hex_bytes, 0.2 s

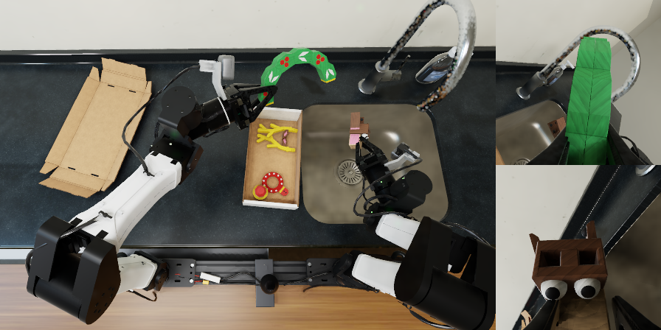R 294 672 247, -28 20 94, 47 88 -5, 36. L 38 482 288, 91 -3 42, 29 -67 -68, 23. Camera 780, -1 96 26, 100 1 0

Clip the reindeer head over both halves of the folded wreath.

7726F881D8F670A81FB358168148447E982C6ABDED
